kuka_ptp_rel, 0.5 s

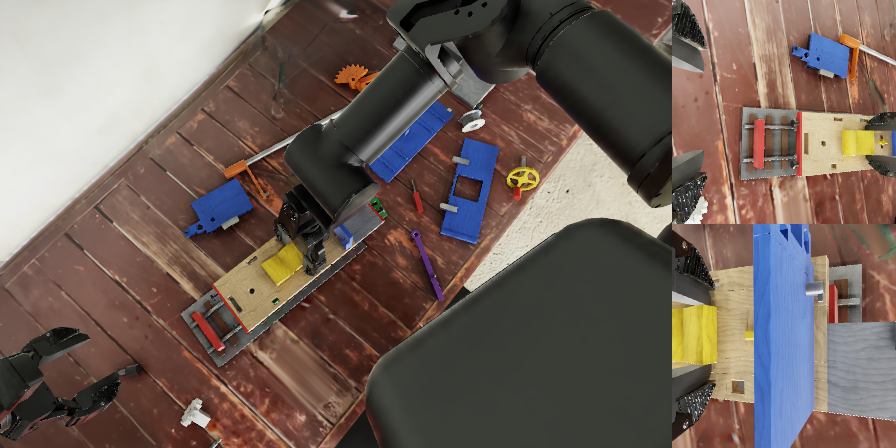R joints -78 -26 113 -96 113 -47 -2, 359 -34 80, 4 24 -97, -99 16 0, 52. L joints -44 60 -54 -75 11 -8 -71, 457 311 208, 2 -54 -84, -99 11 -9, 69. Camera 180 48 953, 18 -20 -96, -75 -66 0

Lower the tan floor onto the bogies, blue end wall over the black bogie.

R: PTP_REL {A1 -0.04, A2 0.25, A3 0.12, A4 0.23, A5 -0.12, A6 -0.09, A7 -0.02}
R: GRIP(69.4)
L: GRIP(69.6)
